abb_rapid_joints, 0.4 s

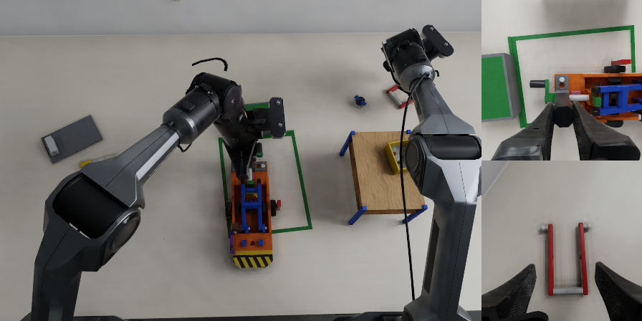R joints -1 143 -120 -31 60 73, 549 -409 55, 25 -44 -86, -88 -48 -2, 70. L joints -36 128 -104 -16 65 58, 354 -24 100, 0 -26 -97, -100 -2 0, 22. Camera 3 3 850, 41 -1 -91, -2 -100 0
T_ROB_R: MoveAbsJ [-0.9,143.0,-119.8,-30.6,59.6,73.5], vmax, fine, tool0;
T_ROB_R: g_MoveTo 69.6;
T_ROB_L: MoveAbsJ [-35.8,128.1,-103.6,-16.1,64.9,58.3], vmax, fine, tool0;
T_ROB_L: g_MoveTo 21.7;

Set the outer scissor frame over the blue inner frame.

T_ROB_R: MoveAbsJ [-3.7,138.2,-116.2,-19.0,58.6,75.8], vmax, fine, tool0;
T_ROB_R: g_MoveTo 69.8;
T_ROB_L: g_MoveTo 0.0;
